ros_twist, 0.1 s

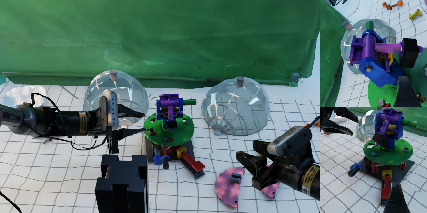R 284 -193 174, 71 66 -26, 68 -73 -1, 43. L 395 51 139, 38 -88 -28, -78 -14 -61, 28. Camera -228 -36 718, 76 5 -64, 6 -100 0

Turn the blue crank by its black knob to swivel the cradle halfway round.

right_twist: {linear: {x: 0.000, y: 0.000, z: 0.000}, angular: {x: 0.00, y: 0.00, z: 0.00}}
right_gripper: {position: 0.042}
left_twist: {linear: {x: -0.009, y: 0.009, z: 0.005}, angular: {x: 0.00, y: 0.00, z: 0.00}}
left_gripper: {position: 0.028}
